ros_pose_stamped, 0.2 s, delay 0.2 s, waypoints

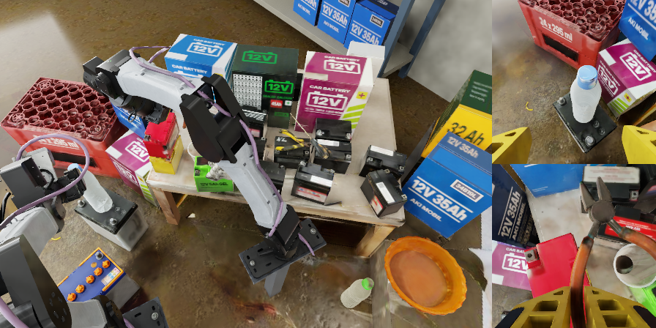R 440 -77 232, 38 -41 -83, -80 -60 -6, 9. L 376 221 188, 80 -1 -60, -2 -100 0, 64. Camera -204 2 850, 51 -27 -82, -47 -88 0
right_pose: {position: {x: 0.4402, y: -0.0766, z: 0.2318}, orientation: {x: 0.851, y: -0.436, z: 0.274, w: 0.103}}
right_gripper: {position: 0.0090}
left_pose: {position: {x: 0.3759, y: 0.2214, z: 0.1875}, orientation: {x: 0.893, y: -0.010, z: 0.450, w: 0.003}}
left_gripper: {position: 0.0642}

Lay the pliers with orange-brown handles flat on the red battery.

right_pose: {position: {x: 0.4502, y: -0.0369, z: 0.2115}, orientation: {x: 0.851, y: -0.435, z: 0.258, w: 0.143}}
right_gripper: {position: 0.0000}
left_pose: {position: {x: 0.3759, y: 0.2213, z: 0.1877}, orientation: {x: 0.895, y: -0.014, z: 0.446, w: 0.003}}
left_gripper: {position: 0.0648}
